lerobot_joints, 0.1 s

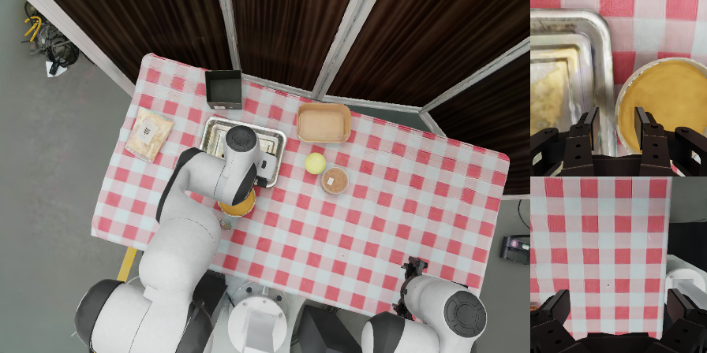R joints 1 -41 1 -155 -1 113 46, 325 -245 292, -1 -2 -100, -100 -2 1, 85. L joints -2 15 -3 -132 0 137 39, 482 209 73, -18 -1 -98, -98 -3 18, 32. Camera 379 113 1309, 10 3 -99, 29 -96 0
{"right_j1.pos": 0.9, "right_j2.pos": -40.7, "right_j3.pos": 0.5, "right_j4.pos": -154.6, "right_j5.pos": -0.8, "right_j6.pos": 113.0, "right_j7.pos": 45.8, "right_grip.pos": 100, "left_j1.pos": -1.6, "left_j2.pos": 15.2, "left_j3.pos": -3.2, "left_j4.pos": -131.8, "left_j5.pos": -0.4, "left_j6.pos": 137.0, "left_j7.pos": 39.4, "left_grip.pos": 38}

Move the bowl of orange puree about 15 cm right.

{"right_j1.pos": 0.9, "right_j2.pos": -40.7, "right_j3.pos": 0.5, "right_j4.pos": -154.6, "right_j5.pos": -0.8, "right_j6.pos": 113.0, "right_j7.pos": 45.8, "right_grip.pos": 100, "left_j1.pos": -1.6, "left_j2.pos": 15.7, "left_j3.pos": -3.1, "left_j4.pos": -133.2, "left_j5.pos": -0.2, "left_j6.pos": 139.0, "left_j7.pos": 39.3, "left_grip.pos": 38}
